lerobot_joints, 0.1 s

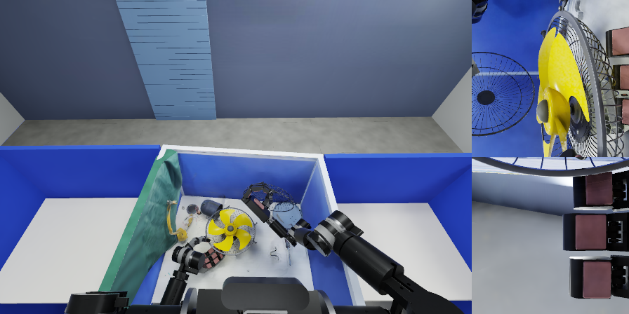R joints -30 113 57 35 -6 -90 -109, 645 -101 421, 99 1 -11, 9 39 92, 10, tips -19 93 161, -35 106 137, -40 120 108, -37 139 83. L joints 77 116 -76 -81 11 88 -142, 449 192 114, 93 3 -38, 22 76 61, 59, tips -26 -97 157, -15 -162 173, -21 -184 148, -29 -195 116. Camera -48 48 1421, 66 1 -75, 1 -100 -1
{"right_j1.pos": -29.8, "right_j2.pos": 113.2, "right_j3.pos": 57.4, "right_j4.pos": 35.3, "right_j5.pos": -6.2, "right_j6.pos": -90.0, "right_j7.pos": -108.6, "right_grip.pos": 9, "right_thumb_x.pos": -19.1, "right_thumb_y.pos": 93.0, "right_thumb_z.pos": 160.9, "right_index_x.pos": -34.5, "right_index_y.pos": 106.4, "right_index_z.pos": 136.6, "right_middle_x.pos": -40.4, "right_middle_y.pos": 119.8, "right_middle_z.pos": 107.5, "right_ring_x.pos": -36.5, "right_ring_y.pos": 139.0, "right_ring_z.pos": 83.0, "left_j1.pos": 76.6, "left_j2.pos": 115.5, "left_j3.pos": -76.3, "left_j4.pos": -80.8, "left_j5.pos": 11.1, "left_j6.pos": 87.7, "left_j7.pos": -141.9, "left_grip.pos": 48, "left_thumb_x.pos": -26.1, "left_thumb_y.pos": -97.2, "left_thumb_z.pos": 157.4, "left_index_x.pos": -15.3, "left_index_y.pos": -162.4, "left_index_z.pos": 173.3, "left_middle_x.pos": -21.2, "left_middle_y.pos": -183.8, "left_middle_z.pos": 148.2, "left_ring_x.pos": -29.4, "left_ring_y.pos": -195.3, "left_ring_z.pos": 116.2}

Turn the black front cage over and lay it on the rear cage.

{"right_j1.pos": -27.1, "right_j2.pos": 110.3, "right_j3.pos": 51.7, "right_j4.pos": 25.1, "right_j5.pos": -17.8, "right_j6.pos": -84.0, "right_j7.pos": -97.4, "right_grip.pos": 8, "right_thumb_x.pos": -19.5, "right_thumb_y.pos": 93.0, "right_thumb_z.pos": 160.5, "right_index_x.pos": -34.5, "right_index_y.pos": 106.4, "right_index_z.pos": 136.6, "right_middle_x.pos": -40.5, "right_middle_y.pos": 119.8, "right_middle_z.pos": 107.6, "right_ring_x.pos": -36.6, "right_ring_y.pos": 139.1, "right_ring_z.pos": 83.1, "left_j1.pos": 76.6, "left_j2.pos": 115.5, "left_j3.pos": -76.3, "left_j4.pos": -80.8, "left_j5.pos": 11.1, "left_j6.pos": 87.7, "left_j7.pos": -141.9, "left_grip.pos": 47, "left_thumb_x.pos": -26.7, "left_thumb_y.pos": -97.1, "left_thumb_z.pos": 157.2, "left_index_x.pos": -15.2, "left_index_y.pos": -162.5, "left_index_z.pos": 173.3, "left_middle_x.pos": -21.3, "left_middle_y.pos": -183.7, "left_middle_z.pos": 148.2, "left_ring_x.pos": -29.0, "left_ring_y.pos": -195.9, "left_ring_z.pos": 116.6}
